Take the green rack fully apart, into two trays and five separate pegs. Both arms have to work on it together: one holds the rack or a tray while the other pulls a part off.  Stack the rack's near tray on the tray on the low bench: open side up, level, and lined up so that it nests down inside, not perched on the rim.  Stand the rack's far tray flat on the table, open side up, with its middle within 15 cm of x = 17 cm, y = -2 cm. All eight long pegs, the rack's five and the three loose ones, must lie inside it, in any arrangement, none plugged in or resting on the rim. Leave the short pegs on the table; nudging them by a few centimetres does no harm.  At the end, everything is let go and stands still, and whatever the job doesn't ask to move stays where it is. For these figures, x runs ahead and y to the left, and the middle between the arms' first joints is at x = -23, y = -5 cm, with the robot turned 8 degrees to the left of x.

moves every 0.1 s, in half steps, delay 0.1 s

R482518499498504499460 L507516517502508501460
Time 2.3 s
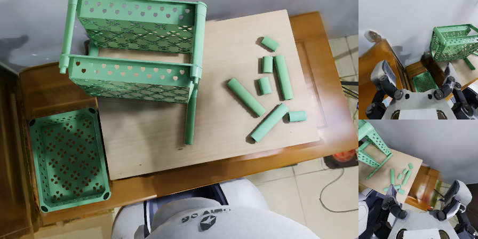C581 R609661316454555569582498557127e630671208 L395652269519524595598499481126e437674165

R465534500494510498460 L516530536506516500460
R451542496494508498460e504490466 L520536546507520498463
R449542495494508498460e514480462 L518536545507520498482e447464469
R454550492490508497463 L518538543505520497493
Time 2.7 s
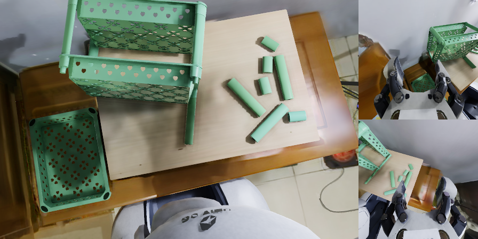C581 R602666316459557571586499550074e629671205 L398656276529519594596500471081e433673168

R452546494492506498478 L522554536501520498500
R433562494490512497492 L534570554502532501500
R412580494488518498500e500500494 L544582574503544503500e369400546
R395588489487516500500e504498507 L555588573495554509500e357374592
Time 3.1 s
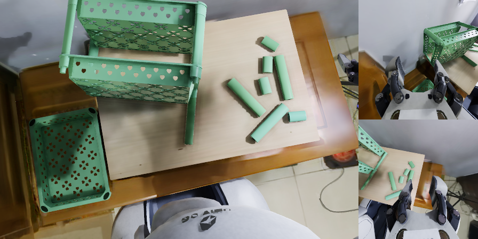C581 R592678316469562572592499540044e629671202 L403664286544513589589503455077e416660164

R398590486486516498500 L561586567490560514500e378376634
R416570489488512498500 L542566542487548517500e413388622
R431550492492506500500 L528548523486538519500e442406602
R445542496494506498500 L517532513486532519500e463420587
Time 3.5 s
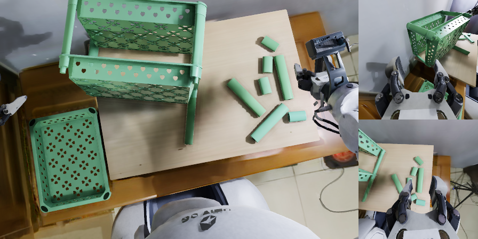C581 R574694314480569570596501527044e628672207 L415677297571521567568506427077e397640184

R449544497492508498500 L517524512489528515500e478436579
R452540498494508500500 L522516511489526515500
R454536499494506500500 L523512507489524515500
R457536497494508498500 L521506506492522514500
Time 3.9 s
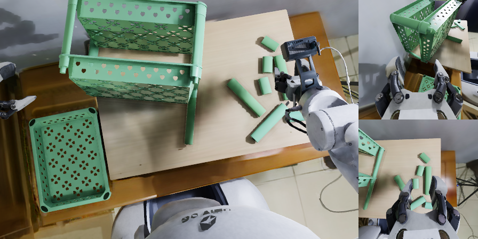C581 R567702314485572568598501521044e625675213 L419680299579532553554506416077e393629198

R457536497496508499500 L524508505492524514500
R459532496496506501500 L536510507486532519500
R465528498494504500500 L543514511482540524500
R481514501 L531510507487532521500
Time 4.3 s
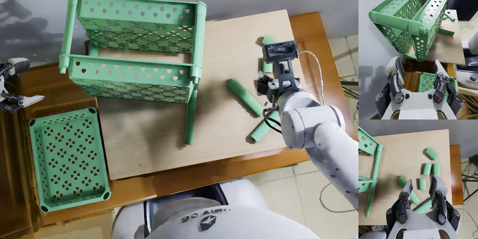C581 R559708314489574566599500516044e620679217 L426683299584543533535504406077e394619212

R492504500 L513506506491520516500
L502506501496508507500
hold
hold
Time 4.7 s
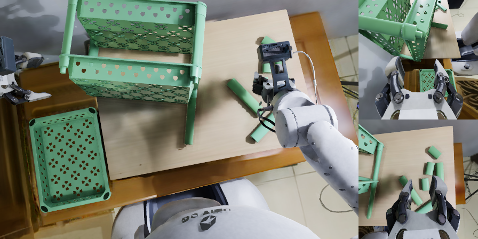C581 R558710313489575565599500515044e618680218 L429684300583552520522501403077e399613224

hold
hold
L517510507498506501500
L533524514497514503500
L548534513497512503500
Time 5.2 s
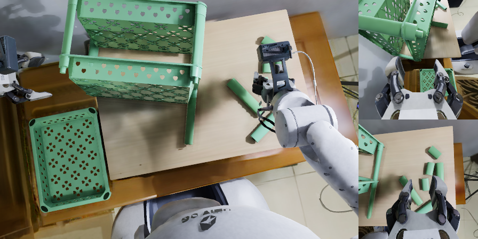C581 R557710313489575566599500515044e618681218 L432686302583553515518501402077e401614226

L549536511498508501500
L550532507e521502527
L552532507e518498524
L536532498
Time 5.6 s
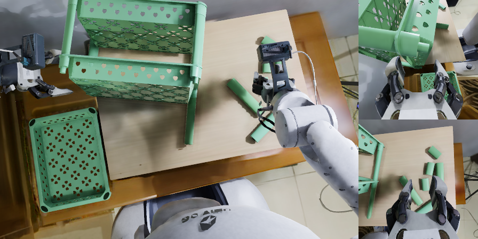C581 R557710313489575566599500515044e618681218 L442692304583554513515500401077e405616232

L531522501
L517512499
L509504498
hold
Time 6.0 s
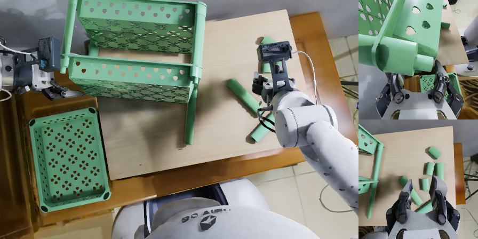C581 R557710313489575566599500515044e618681218 L445695304583554512514500401077e406617234

hold
hold
L502500501500500500460
L502500501500500500460
R479504485 L502498501500500500460
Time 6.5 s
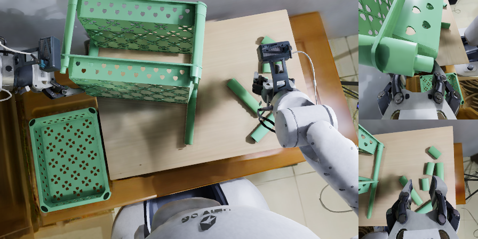C581 R557710313489575566599500515044e618681218 L445695304583554512514500401059e406617234

R457508470 L502498501500500500460
R420512446 L512498502500490500460e495474496
R401514432 L524498503500480500460e484464483
R392516428e416538460 L527500494499482502490
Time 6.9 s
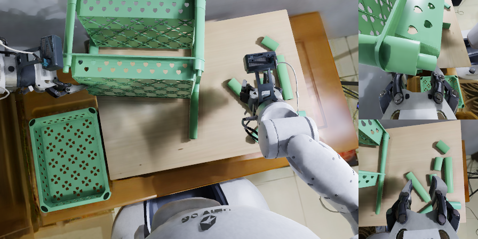C581 R548711307492574566599499513044e613684217 L447695306583554517520500402054e405615233

R398514431e405538442 L529500494500482500490
R426518442 L528500496498482499490
R451514460 L526500495498484499490
R480508483e469506470 L516500494500492500490
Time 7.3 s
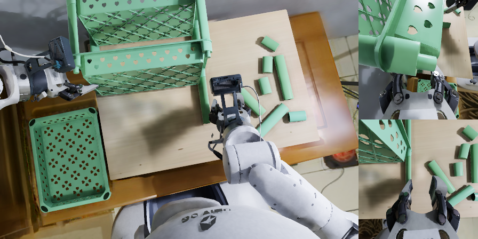C581 R531713295490574566599500515044e598689210 L452695306579554529535500406054e402610228

R492504491e479502473 L508500494
R503504497 L503500497
R504502499
hold
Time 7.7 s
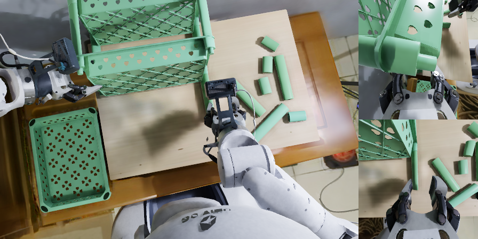C581 R529714294490575566599500515044e594690207 L454695306578554531537500407054e401610227

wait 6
R478512504
R458524508
R465536506500498500500e455504476
R484542504e467500463
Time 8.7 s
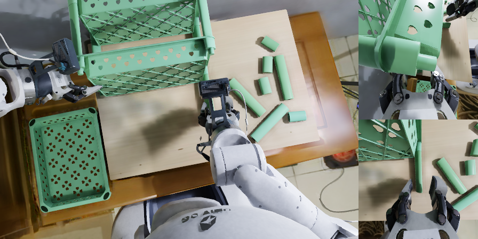C581 R524717295489574566599501516044e592691207 L454695306578554531537500407054e401610227

R499550496
R501544496
R501524498
R502510499e493500489
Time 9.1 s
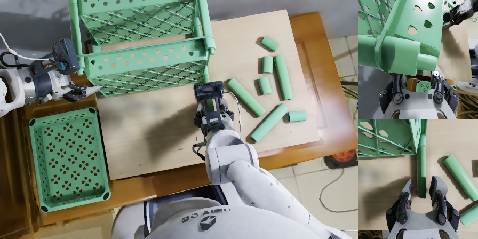C581 R523725295489575566599501516044e588690202 L454695305578554531537500407054e401610227

Re492500491
hold
hold
hold
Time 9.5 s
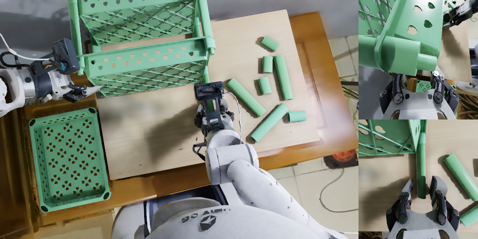C581 R523726295489575566599501516044e588690201 L454695305578554531537500407054e401610227

R500500500501500498460
R500500500500500500460
R498500499500500500470
R498500499500500500478
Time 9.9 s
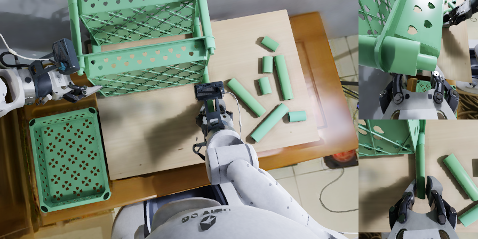C581 R524726295489575566599500516023e588690200 L454695305578554531537500407054e401610227

R501498484500498500478
R503496470500498500478e500492465
R510488467e503490461
R515484471 L496500505
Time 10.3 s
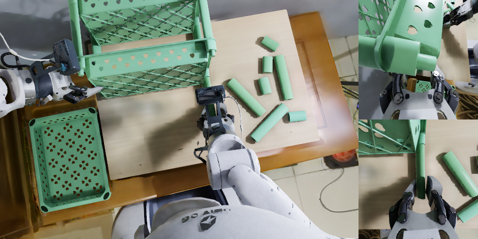C581 R525725291489575566599500517020e589689198 L454695305578554531536500407054e401609227

R537462495499500502481 Le506490508
R554446514500498500481 Le506490508
R547458565502486501481
R533480604502474501490
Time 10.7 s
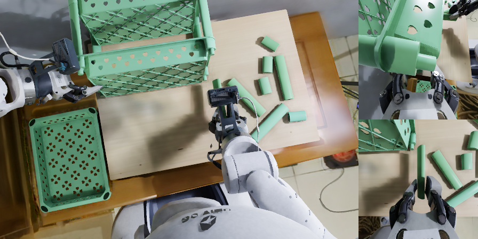C581 R531718292486576564598501520020e593688198 L454695305578554531537500407054e401608228

R535486632504472499490e517510597
R532490637504472499490e510504603
R529494632504474499490
R529496624504474499490
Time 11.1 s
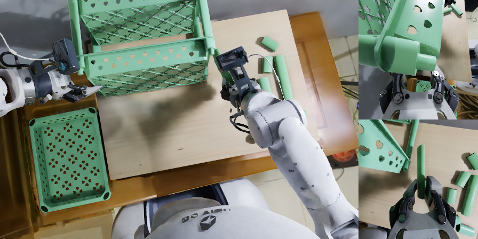C581 R535717315471575559590502543020e597690215 L454695305578554531537500407054e401608228

R521514584502484499490
R517530549502494499490
R502540515 Le506492508
R503538505 Le506490508
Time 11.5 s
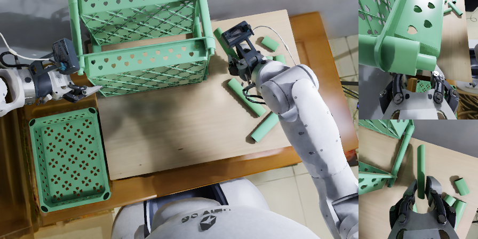C581 R539722330465574557585501552020e599689226 L454695306578554531537500407054e402608228

R500522500
R499510496
R497504497498500499484
R497504497498500499484
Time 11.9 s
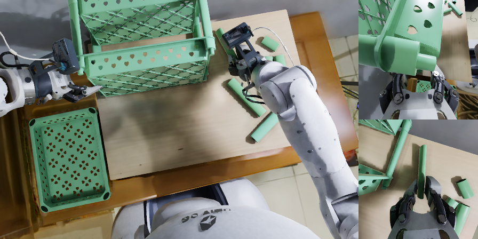C581 R539724331465574557585500552017e599689226 L454695305578554531537500407054e402607229

R497504497498498499484
R499504498
R499504498
R499504498
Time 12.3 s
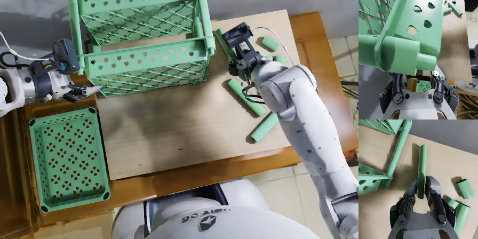C581 R539724331464574557585501552017e598689226 L454695305578554531537500407054e402607229

R499504498
R499504498
R499504496
R499504496
R499504498498500499530
R499504498498500499530
R498500499500500500523
R498494501502500501505
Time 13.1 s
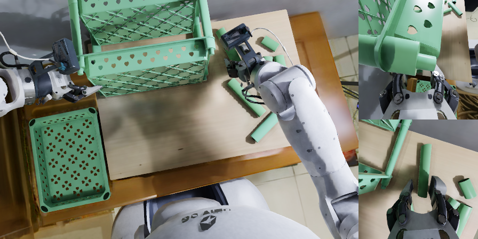C581 R539726330465575556585501553045e599688227 L454695305578554531537500407054e402607229

R499466502
R499436502
R495402509504508507500
R492386512503514511500
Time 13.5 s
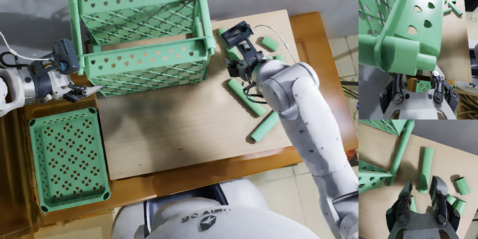C581 R539719329465576555585501552046e598688228 L454695305578554531537500407054e402607229

R482368511501520519500
R478356512500528527500
R473350513501532530500
R475350513500532529500e505470581
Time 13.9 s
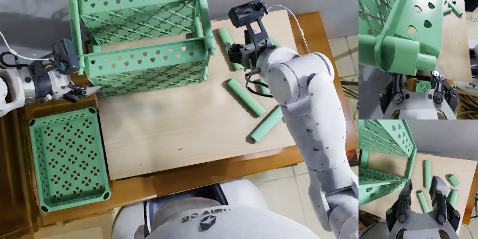C581 R535691330465573559593517533046e595685238 L454695305578554531537500407054e402607229

R464354510500530529500e586424624
R460364507504528522500
R439426500505516510500
R419482498506504502500
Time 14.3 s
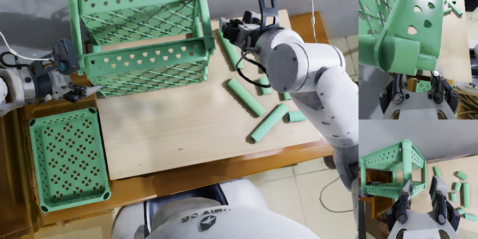C581 R527668331466567566593534513046e600675256 L454695305578554531537500407054e402607229

R433524507
R463530526
R480532532
R484530526
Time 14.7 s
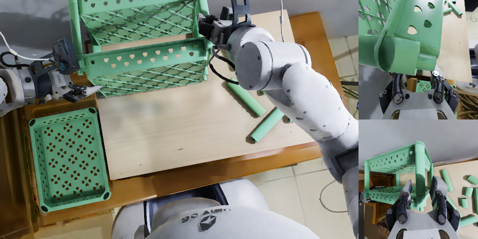C581 R516674335465567566593534514046e594675259 L454695305578554531537500407054e402607229

R492514514
R499502504
R499494502
R499494502
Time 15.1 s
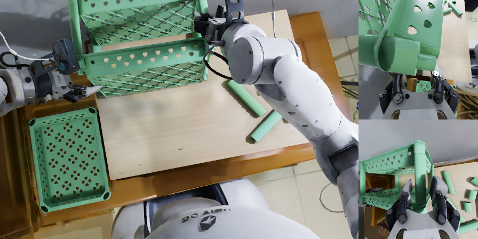C581 R515676336465567565593534514046e592676258 L454695305578554531537500407054e402607229

R499494502
R499494502
R499494502
R501496502
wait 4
R501498498500500500460 L500500500
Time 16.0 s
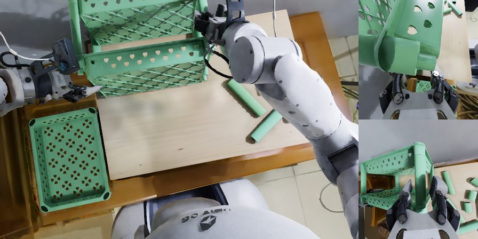C581 R515676337465567566593535514046e592676258 L454695305578554531537500407054e402607229

R501498498500500500460
R500500500500500500469 L500500500
R500500500501500498471 L498498499
R500500500501500498471e486508492 L503500484
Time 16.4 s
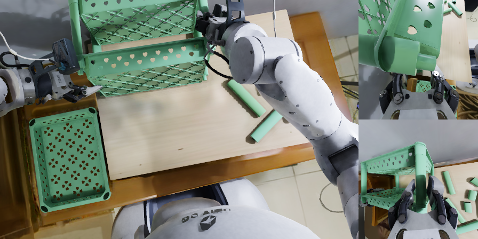C581 R515676336465567566593535514030e592676258 L454695305578554531537500407054e402607228

R500500500500500500471e484510491 L505500468
L506496460
L503492461502500501490
L499492454525498506490
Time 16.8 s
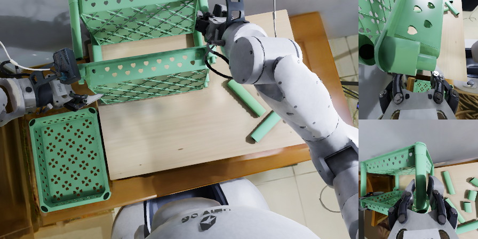C581 R515676336465567566593534514030e590677257 L455695299578554531537501407054e399606223

L496492444545496511490
Re486508492 L497496426552492514490
Re484510491 L497494422560492516490
L498500418560492514490
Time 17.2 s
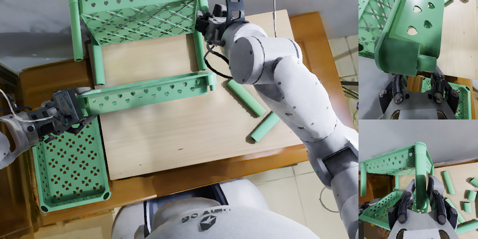C581 R515676336465567566593535514030e589678256 L453694286569546555537543418054e392606204

L497506422561492512490e489536413
L495524419559492514490e495540455
L492534422559490514490
L497540441538494512490
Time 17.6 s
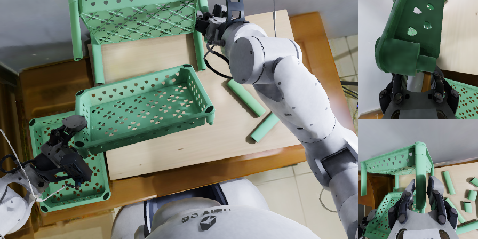C581 R515676336465567566593535514030e588678256 L451695274562524575534577447054e390612192

Re488506492 L498540458520498508490
Re486508492 L497528474519498506490e504540507
L497528474519498506490e505548483
L495526475521496506490
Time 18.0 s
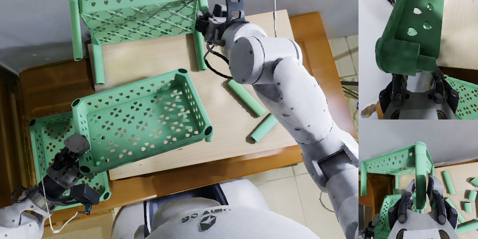C581 R515676336465567566593535514030e587679255 L451701266559512579530588464054e391620194

L492524477521496506490
L487526479521494506490
L485528481521494506490
L486530477524494505490e542580408
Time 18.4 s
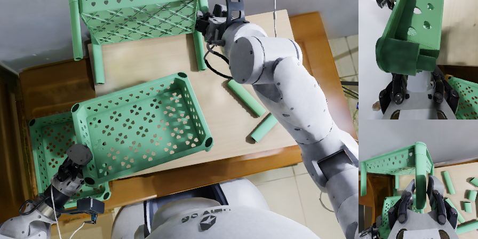C581 R515676336465567566593535514030e586680255 L451706261559502581526594480054e395634181

Re488506492 L484532476523492507490e556584404
Re486506492 L480534475523490507490e568584406
L476534476521490506490
L479542479523490507490
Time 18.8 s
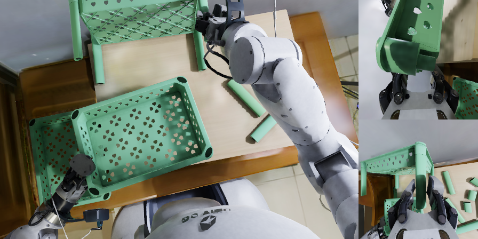C581 R515676336465567566593535514030e585680254 L451711257558491581523597494054e405648167

L484546478527492508490e633606448
L481546488515490505490
L475542501502488501490
L488520505
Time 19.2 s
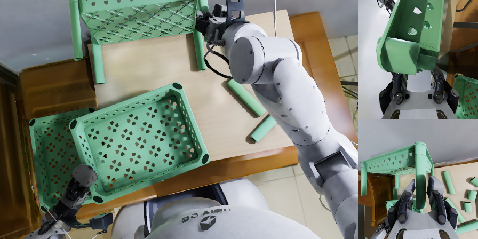C581 R515676336465567566593535514030e585680254 L449720253556483581519598508054e424664159

L497504503e515510500
L498500501e509504497
hold
hold
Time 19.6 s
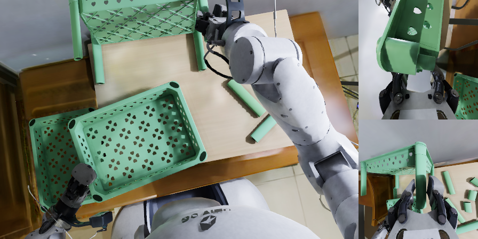C581 R515676336465567566593535514030e585680254 L449721254555483582519598508054e426666160

hold
L498500499500500500520
L498500499500500500520
L498500499500500500516
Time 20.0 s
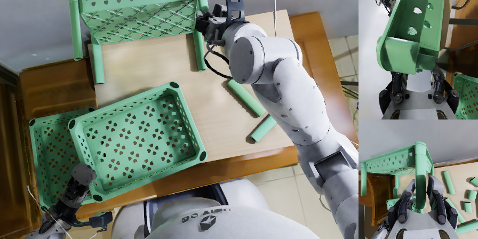C581 R515676336465567566593535514030e585680254 L448721253555482582519598508062e426666160

hold
hold
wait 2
L494500498492506514500
L489500495481512528500
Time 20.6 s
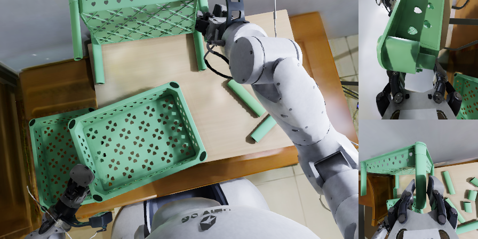C581 R515676336465567566593535514030e585680254 L448722253557487581515599505071e423663158

L481492494470518543500
L481492492463524554500e439412461
L483486501462526557500e437410481
L484486512464524558500
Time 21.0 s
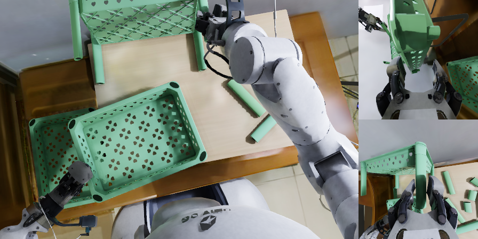C581 R515676336465567566593535514030e585680254 L443723252565532569477595478071e411648155

L492488514464528558500
L498492514462528557500
L505494512462528557500
L513494512462528555500e459476581
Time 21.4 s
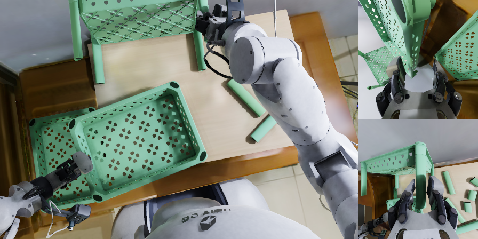C581 R515676336465567566593535514030e585680254 L441723254554571545440570462071e400636161

L518496510465526552500e476508587
L517496512468526551500
L519494512477518533500
L517492513488512517500
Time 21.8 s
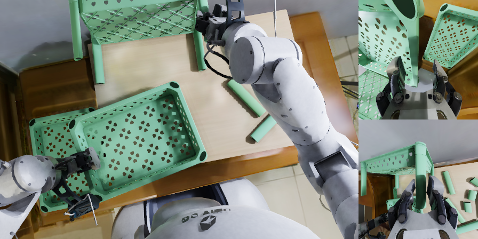C581 R515676336465567566593535514030e585680254 L443724255526596513413529461071e395636178

L503500503495506511500
hold
hold
hold
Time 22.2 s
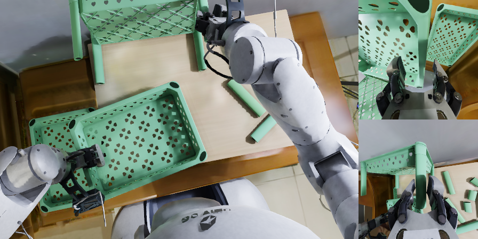C581 R515676336465567566593535514030e585680254 L443724255522597510410524463071e394635184

hold
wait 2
L499500502500500500460
L499500502500500500460
L500500500500500500460
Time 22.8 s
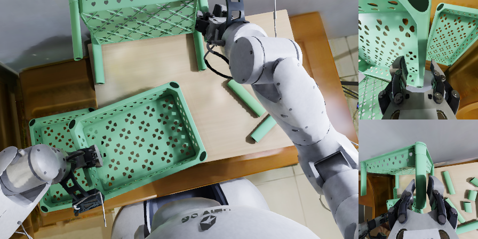C581 R515676336465567566593535514030e585680254 L443724255522597510410524463049e394635184

L501500498500500500461
L501500498500500500473
L501500498498500499490
hold
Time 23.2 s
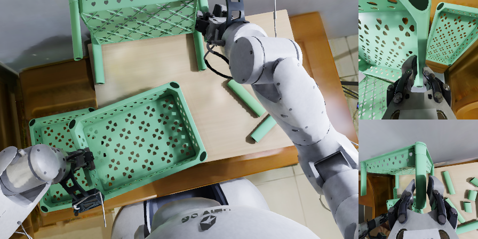C581 R515676336465567566593535514030e585680254 L443723255521597510410524463004e394635184

hold
hold
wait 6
L501476498
L499450498
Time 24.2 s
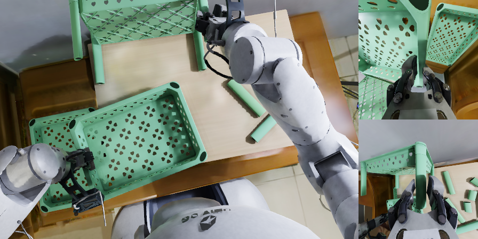C581 R515676336465567566593535514030e585680254 L443722254522597508410523462004e393632183

L479444481504476501498
L460452459504452501498e482390451
L447474434499442502498e488360457
L442484428501438504498
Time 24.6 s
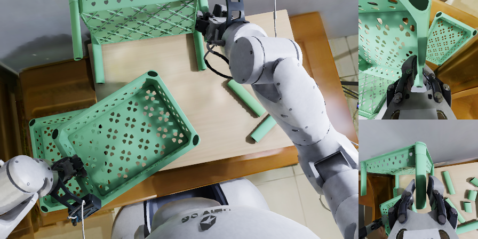C581 R515676336465567566593535514030e585680254 L439714249521597515423525441004e391619178

L447494427498434506498
L453500429496434505498
L464506441498436501498e513426506
L466510448498434501498e510448509
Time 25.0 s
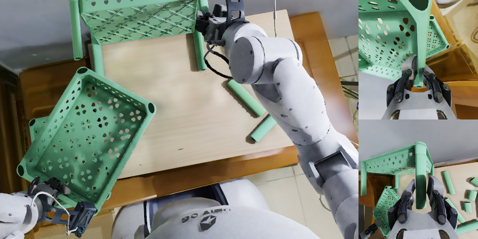C581 R515676336465567566593535514030e585680254 L429713236509597522461524411004e393597175

L470518455499434502498
L473526458499436502498
L476562461498446499498
L480596471500456500498
